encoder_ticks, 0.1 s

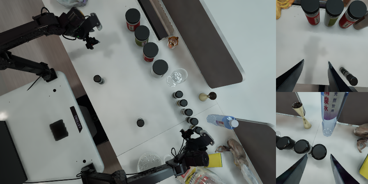R joints -10 135 124 -29 -20 -18, 638 -348 116, 71 23 -66, 29 -96 -1, 48. L joints 2 84 82 -57 2 0, 365 325 195, 49 1 -87, 3 -100 0, 60. Camera 417 -87 948, 4 8 -100, 91 -42 0
1940,3586,3455,1716,1826,1843,48,2070,3005,2980,1398,2066,2052,60

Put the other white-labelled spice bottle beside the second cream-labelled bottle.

1943,3464,3326,1724,1830,1846,48,2070,3005,2980,1398,2066,2052,60
